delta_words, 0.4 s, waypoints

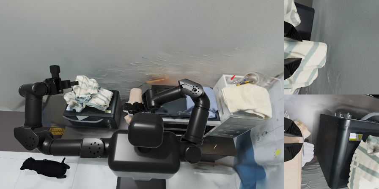R -72 1087 524, -47 83 29, 2 -32 95, 11. L -468 915 652, 19 75 64, 97 -24 -1, 33. Camera 1421, 2 85 52, 100 -2 0

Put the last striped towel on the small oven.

R right 7 down 50 near 1 cw 2 tipright 2 close 11 L left 28 down 39 near 2 tipnear 1 close 33
